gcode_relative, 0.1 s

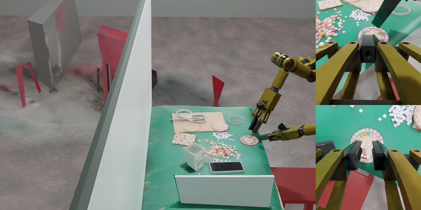R 624 -156 68, 39 17 -90, 40 -92 0, 19. L 591 -87 59, 63 -57 -52, -67 -74 0, 0. Camera 1068 1618 1117, 3 -89 -46, -100 -3 0

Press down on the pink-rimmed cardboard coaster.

T1 G91 G1 X0.0 Y-0.3 Z3.8 A0.0 B-0.3 C0.1 S20.0
T2 G91 G1 X-1.7 Y1.0 Z2.9
